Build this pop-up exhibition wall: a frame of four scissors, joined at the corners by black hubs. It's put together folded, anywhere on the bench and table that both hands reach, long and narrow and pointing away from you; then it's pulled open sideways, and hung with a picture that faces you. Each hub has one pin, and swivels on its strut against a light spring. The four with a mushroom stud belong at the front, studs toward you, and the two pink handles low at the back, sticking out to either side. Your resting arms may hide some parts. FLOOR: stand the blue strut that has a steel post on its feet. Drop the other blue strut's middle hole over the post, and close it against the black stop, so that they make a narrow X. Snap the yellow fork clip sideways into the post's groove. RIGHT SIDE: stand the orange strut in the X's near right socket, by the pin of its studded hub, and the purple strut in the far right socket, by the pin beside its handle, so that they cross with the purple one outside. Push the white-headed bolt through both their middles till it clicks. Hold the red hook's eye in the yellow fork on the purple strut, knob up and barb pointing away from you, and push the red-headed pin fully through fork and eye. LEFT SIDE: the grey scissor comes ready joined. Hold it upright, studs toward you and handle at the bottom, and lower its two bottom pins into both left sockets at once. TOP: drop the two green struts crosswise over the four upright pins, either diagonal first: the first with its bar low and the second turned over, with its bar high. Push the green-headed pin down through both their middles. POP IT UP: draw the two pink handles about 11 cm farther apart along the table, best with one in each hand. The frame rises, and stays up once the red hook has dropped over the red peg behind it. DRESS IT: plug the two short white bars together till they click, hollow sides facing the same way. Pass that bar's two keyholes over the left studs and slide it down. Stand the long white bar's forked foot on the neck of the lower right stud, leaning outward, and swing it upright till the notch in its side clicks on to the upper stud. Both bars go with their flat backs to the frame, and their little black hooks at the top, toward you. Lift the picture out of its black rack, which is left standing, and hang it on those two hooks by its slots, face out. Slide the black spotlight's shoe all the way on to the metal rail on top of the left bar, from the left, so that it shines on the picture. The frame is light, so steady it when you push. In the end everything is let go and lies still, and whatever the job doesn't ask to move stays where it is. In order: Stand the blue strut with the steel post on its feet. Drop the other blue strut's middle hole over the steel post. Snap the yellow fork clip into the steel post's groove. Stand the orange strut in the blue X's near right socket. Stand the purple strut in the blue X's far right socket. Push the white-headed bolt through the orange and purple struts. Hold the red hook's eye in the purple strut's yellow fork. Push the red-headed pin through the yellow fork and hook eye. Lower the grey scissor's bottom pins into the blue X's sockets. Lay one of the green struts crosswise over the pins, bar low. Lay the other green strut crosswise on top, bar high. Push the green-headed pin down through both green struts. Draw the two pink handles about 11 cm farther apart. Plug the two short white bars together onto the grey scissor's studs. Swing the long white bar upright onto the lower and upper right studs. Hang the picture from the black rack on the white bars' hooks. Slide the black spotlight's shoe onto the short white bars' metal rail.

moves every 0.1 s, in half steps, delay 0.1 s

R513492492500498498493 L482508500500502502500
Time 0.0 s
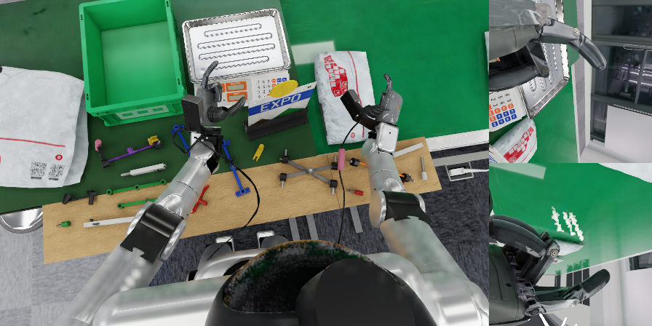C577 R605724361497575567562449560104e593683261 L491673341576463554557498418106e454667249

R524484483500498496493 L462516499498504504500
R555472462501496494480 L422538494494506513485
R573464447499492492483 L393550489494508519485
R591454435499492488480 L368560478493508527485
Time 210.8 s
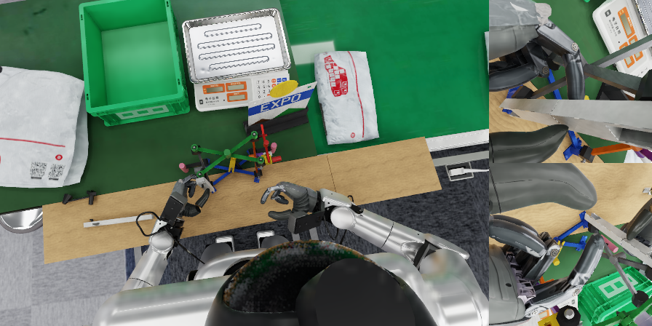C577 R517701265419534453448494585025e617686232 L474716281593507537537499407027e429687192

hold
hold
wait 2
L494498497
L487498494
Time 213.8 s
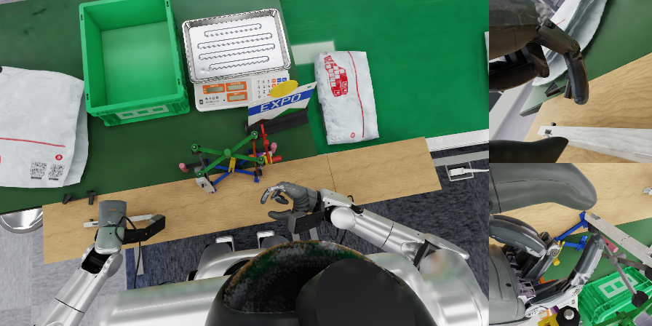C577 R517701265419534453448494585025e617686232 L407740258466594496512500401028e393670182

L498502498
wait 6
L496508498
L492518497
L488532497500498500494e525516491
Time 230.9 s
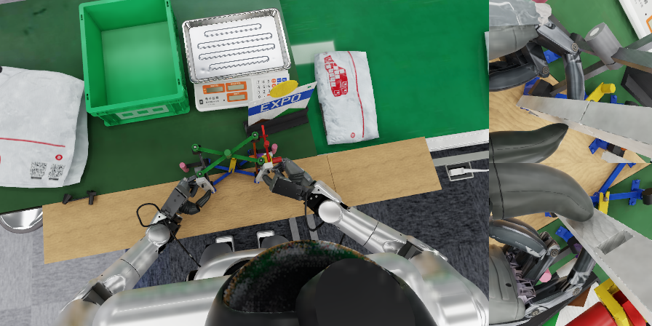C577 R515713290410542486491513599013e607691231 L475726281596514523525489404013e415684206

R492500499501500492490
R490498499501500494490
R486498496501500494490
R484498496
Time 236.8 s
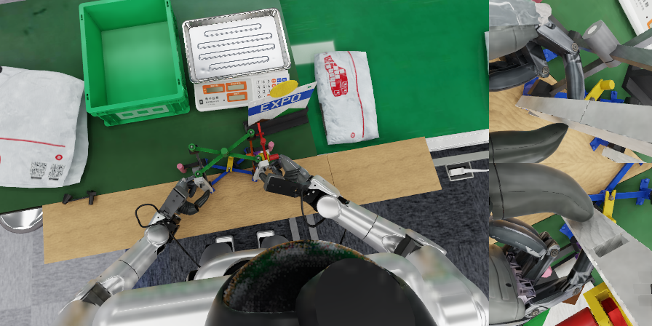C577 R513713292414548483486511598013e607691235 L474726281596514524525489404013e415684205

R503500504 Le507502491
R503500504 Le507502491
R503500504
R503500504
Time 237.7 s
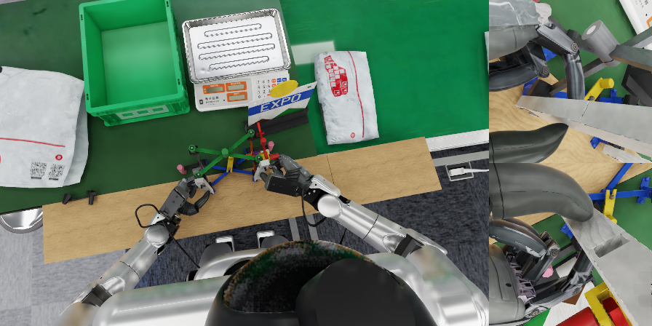C577 R514713292414548482486512598013e607691235 L474725281596514523524489404013e415685204

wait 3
R500500500
R500500498
R500500496
R501500494
R499500492
R499500492
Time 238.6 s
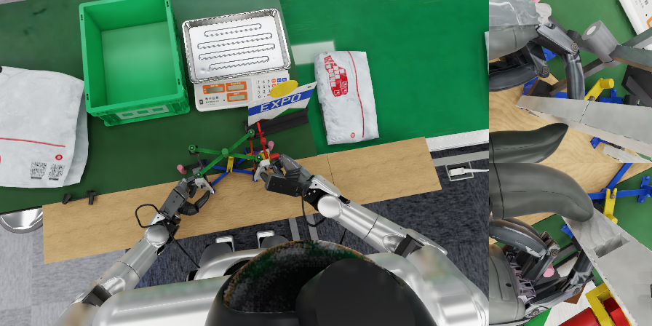C577 R514713292414548483487511598013e607691235 L474725281596514523525489404013e416685204

R499500494
R499500494
R499500494
R499500494
R499500496
hold
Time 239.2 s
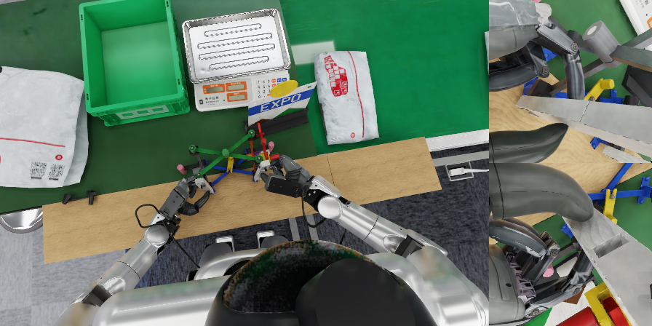C577 R514713291414548483487511598013e607691234 L474726281596514523525489404013e416685204

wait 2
R500500498
hold
R504500500500500504490
R506500503
R505500505497500506490
R507500505497500506490
R507500505
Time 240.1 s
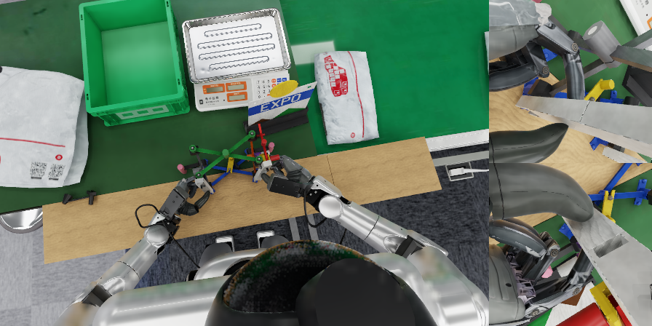C577 R515713291412544482486512598013e607690234 L474726281596514523525489404013e415685204

R505502505500500504490
R505500507
R503500506
R503500504
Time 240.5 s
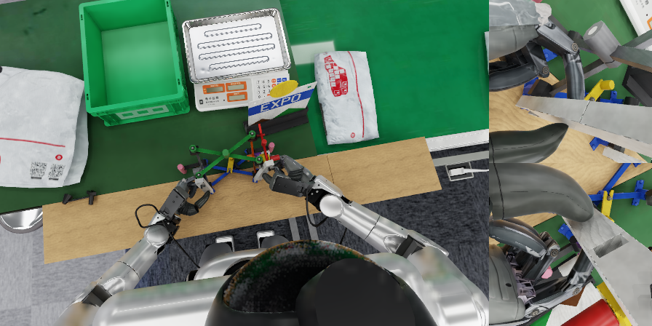C577 R515713292412543481485512598013e608690234 L474726281596514523525489404013e415685204

R503500504
R503500504
R501500504
R501500504
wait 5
R498500500
R494500499500502496490
R490500497501500494490 L502500500
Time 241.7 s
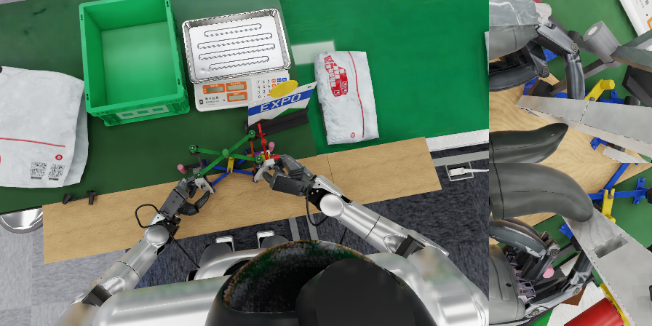C577 R515713292412544482486512598013e607690234 L474726281596514523525489404013e416685204

R489500495501498494490 L504500499
R487500492501498494490 L504500499
R487500490501498494490 L508500497
R486500486 L511500495
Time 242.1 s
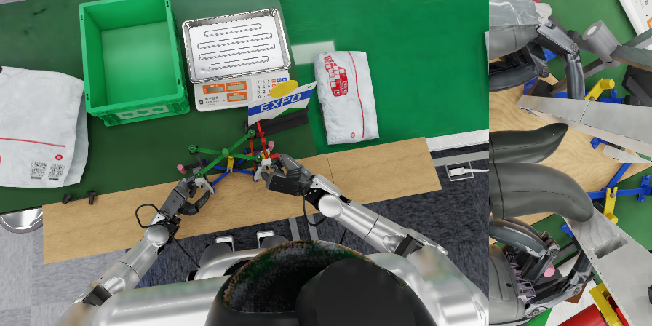C577 R514713292414548483487512599013e607691235 L475726281596514523525489404013e416685204

R486500484500498498490 L513500494
R486500484 L517500492
R484500482500496498490 L521500491
R482500480 L523500491
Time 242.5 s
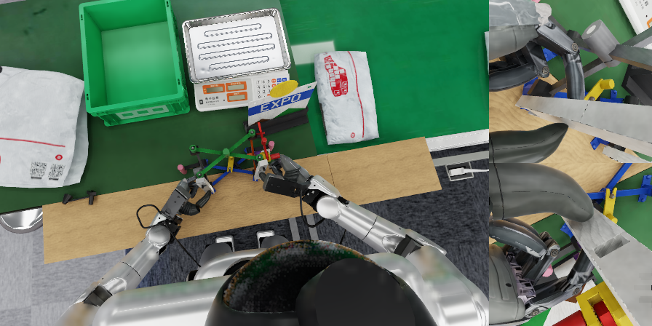C577 R513713292415550484488510599013e606691235 L475726281596515525526490404013e416685204

R484500480 L524500489
R483500476498494500490 L526500487
R481500475498494500490 L526500487e517504490
R481500473498494500490 L526500487e517504490
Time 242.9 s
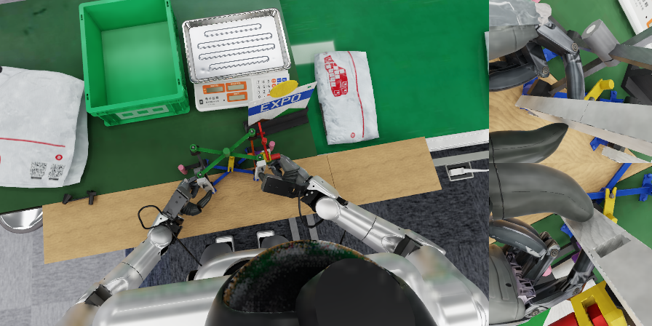C577 R513713292416552486489510599013e606691235 L476726281595515526527491404013e417685203

R481500473498492500490 L526500485498506498490
R481500473498492502490 L526500485498506498490
R481500473498492502490 L526500487498506498490
R481500472498492502490 L526500487498506498490
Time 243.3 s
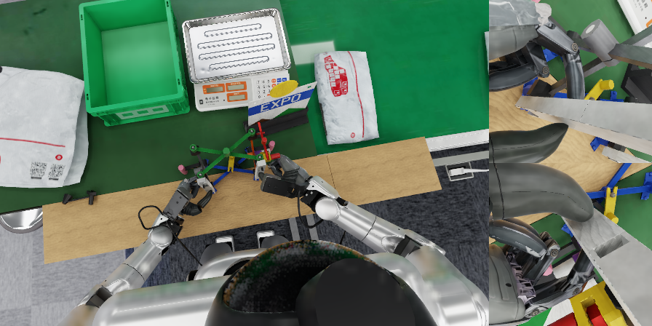C577 R513713292416552486490510599013e606691235 L476726281595515526528491404013e418686202

R481500472498492502490 L526500487498506498490
R481500472498492502490 L524500487498506498490
R481500472498492502490 L524500485498506498490
R481500473498492502490 L524500487498506498490
R485500478496490501490 L520500488498506498490
R488500480496490501490 L515500490498508498490
R490500485498492502490 L511500491498508498490
R493500489498494502490 L507500495498506498490
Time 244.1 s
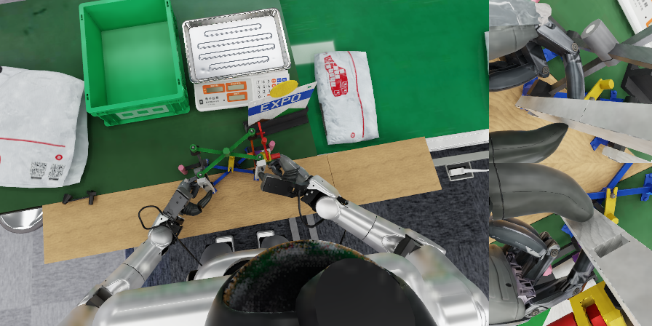C577 R513713292416552485489510599013e606691235 L476726281596515525527490404013e418685203

R493500489498494502490 L507500495
R497500492 L504500497
R499500496 L500500498
R499500496
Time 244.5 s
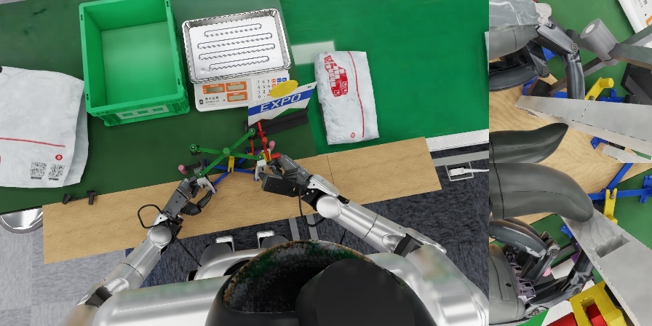C577 R513713292416552483487511599013e607691236 L476725281596514524525490404013e418685203

R499500496
R499500496
R497500496
R497500496
R499500494
R499500496
R499500496
R499500496
R499500496
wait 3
R500500498 L498500498
R502500500 L496500498
R502500500500500500520 L496500498500500500519
R502500500500500500520 L498500500500500500519
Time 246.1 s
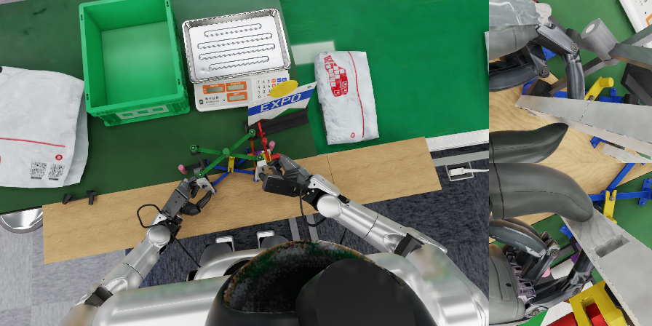C577 R513713292416551482486511598013e607690236 L476725280596514523524489404013e417685203

R502500502500500500514 L498500500500500500513
R503502504 L496500501
R503502504 L496500503
R503500504 L498498504
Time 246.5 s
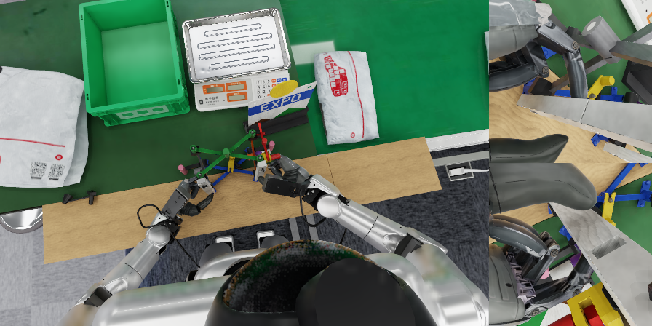C577 R513713291416551481485512598025e608690236 L476726280596514522524489404025e416685203

R503500504
R507496505 L484496498
R513492506 L470496494
R525484507 L457496489
R533480508 L451494486
R533482506 L457500491503504508500
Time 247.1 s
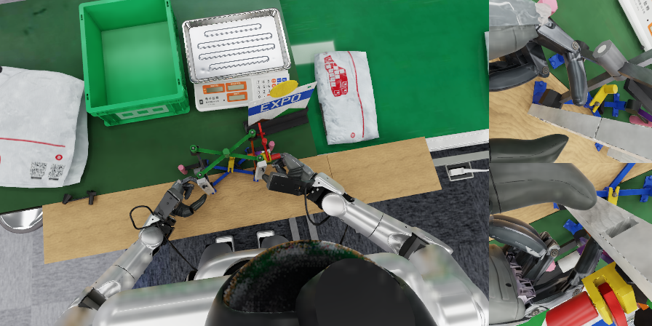C577 R517710293416551482486511598025e611689236 L468724279596514523524489404025e412683202

R530486504 L465506494506510517500
R536492498499498496500 L452508496512520530500
R545498493497496492500 L434510496519530539500
R577496493492490483500 L418512498522534547500
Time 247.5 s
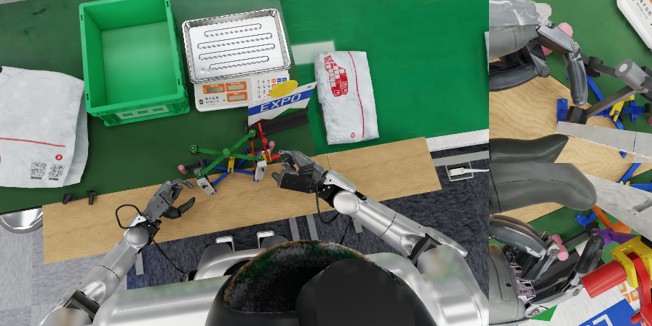C577 R524707293418553480484513598025e619683236 L459726277595530512512501401025e403679203

R605490495489484474500 L411514499524534551500
R623478517494480469500 L407512499524534551500
R623468533494476467500 L407514499524534551500
R601450567499478472496 L409514499524534551500
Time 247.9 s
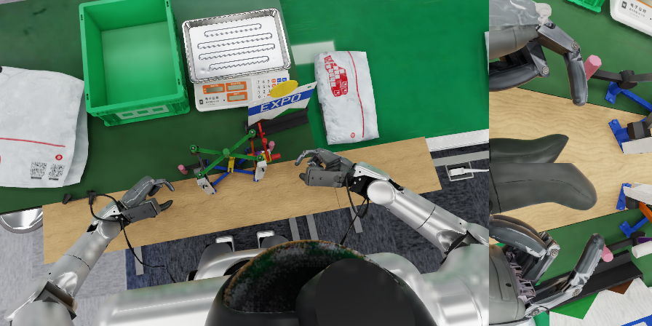C577 R543705293431563465475524594025e632673240 L444729275581558498486516402025e393673208

R580440590505478476500 L411512501524534551500
R539430612512484485500 L411510501524534551500
R509426624517488492500 L409510499524534549500
R473428620522492501500 L409512499524534549500
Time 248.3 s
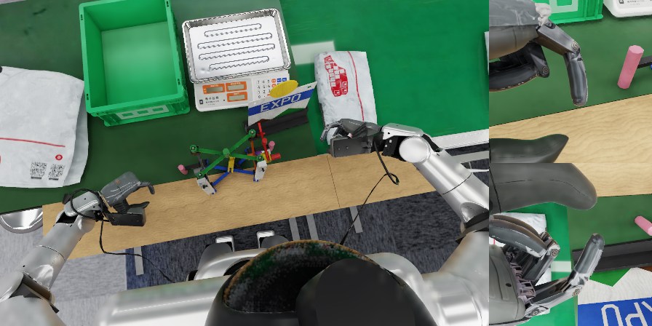C577 R557695310447574458465527590025e634662252 L427733274553584493455521413025e385665213

R453430619523496507500 L411512499522534551500
R434436607527498513500 L413510499522534551500
R425440602532502516500 L413510499524534549500
R426456578532504518500 L416510498524534549500e474460511
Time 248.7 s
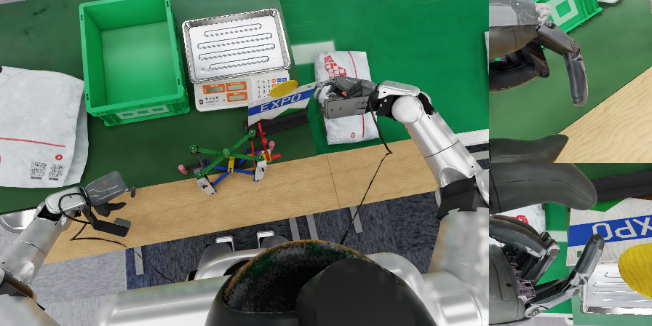C577 R547681337443578474464504593025e621662269 L407736273513599501425510435025e379657215

R430466560530506520500 L416512496524534549500e477462507
R449482536520504515500 L413506503524534549500
R464492518513502510500 L415508500522534549500
R481498506505502505500e480514500 L424510495521532545500
